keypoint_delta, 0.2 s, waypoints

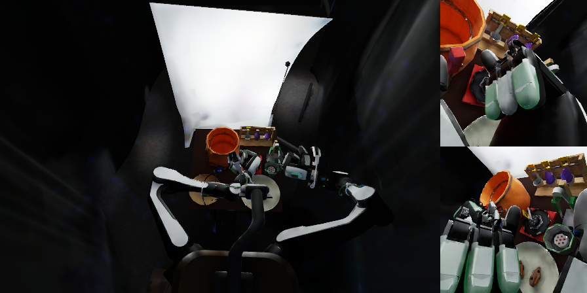R 291 1010 570, -1 64 77, 98 -14 13, 70, tips 43 119 71, 46 25 77, 22 76 6, 35 73 -11, 48 73 -25. L 55 1079 591, -48 60 63, 84 11 53, 42, tips 31 -104 74, 31 -36 77, 20 -73 13, 36 -71 1, 49 -73 -16. Camera 1256, -2 86 51, 100 2 0

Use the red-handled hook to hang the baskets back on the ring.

R500499499494501499505500501i500500500 L504502500503502500496501495t500501500i500500500m500500500
